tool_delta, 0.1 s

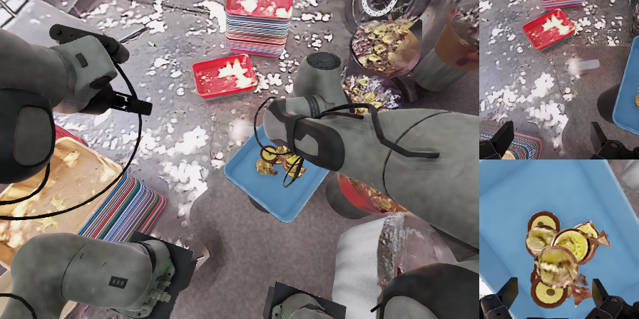R 167 684 349, 1 100 -3, 29 -4 -96, 88. L -253 442 328, 13 87 47, 95 2 -30, 88. Camera 1309, 0 92 39, 100 0 0

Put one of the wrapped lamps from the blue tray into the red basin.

R501498543501500500501
